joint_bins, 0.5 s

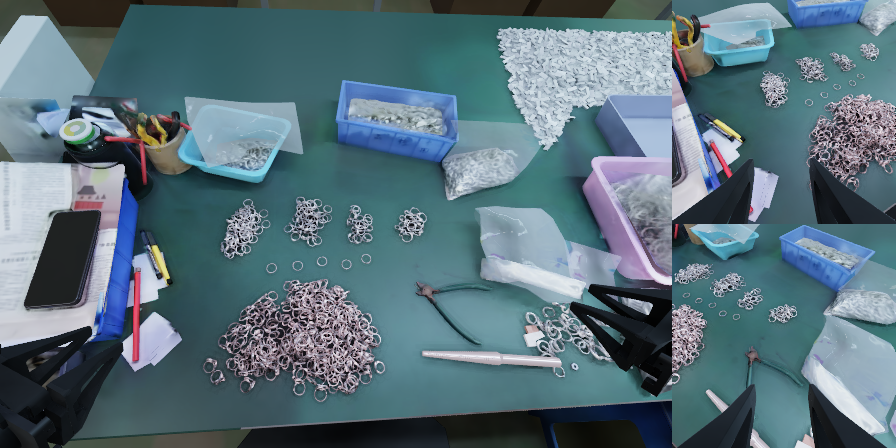R joints 60 94 -100 -131 -108 -21 61, 443 -284 213, 74 41 -54, 49 -87 0, 38. L joints -50 -92 89 130 108 18 -62, 442 298 210, 74 -40 -55, -47 -88 0, 40. Torso joints 240. Base. Camera 379 64 583, 46 -9 -88, -9 -99 6

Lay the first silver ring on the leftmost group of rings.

128 128 128 128 128 128 128 97 128 128 128 128 128 128 128 101 128 148 131 128
